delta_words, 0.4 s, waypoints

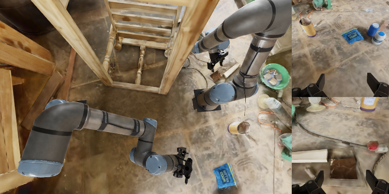R 559 1142 461, 41 72 -56, -81 0 -59, 87. L 217 903 -183, 60 79 -12, -20 0 -98, 87. Camera 1229, -1 98 20, 100 1 0

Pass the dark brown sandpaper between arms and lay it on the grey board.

R left 25 up 66 away 35 tipaway 0 open 1 L right 0 open 1
